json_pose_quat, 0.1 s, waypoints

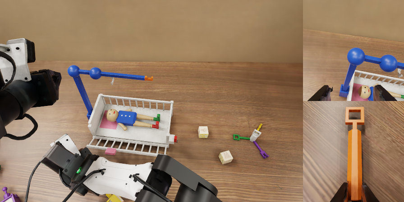R 272 279 24, 49 44 -75, 70 -71 4, 13. L 343 263 341, 88 -4 -46, 3 -99 15, 37. Camera 7 -5 703, 60 6 -80, 5 -100 -4
{"right": {"position": [0.272, 0.279, 0.024], "rotation": [0.115, -0.864, -0.360, -0.332], "gripper": 0.013}, "left": {"position": [0.343, 0.263, 0.341], "rotation": [0.056, 0.854, 0.054, 0.515], "gripper": 0.037}}

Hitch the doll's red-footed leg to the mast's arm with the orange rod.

{"right": {"position": [0.272, 0.257, 0.074], "rotation": [0.132, -0.850, -0.367, -0.355], "gripper": 0.000}, "left": {"position": [0.325, 0.252, 0.351], "rotation": [0.073, 0.850, 0.083, 0.516], "gripper": 0.038}}
